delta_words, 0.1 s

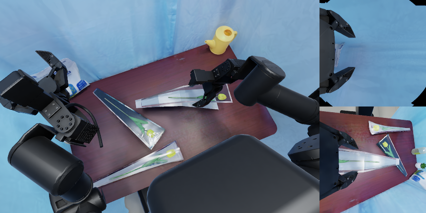R 144 707 264, -41 91 -7, -18 -1 98, 86. L -356 367 218, -74 6 67, 67 0 74, 108. Camera 836, 0 96 28, 100 0 0

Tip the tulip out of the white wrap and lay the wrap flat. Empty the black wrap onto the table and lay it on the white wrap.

R right 0 close 11 L right 2 up 1 away 2 tipaway 0
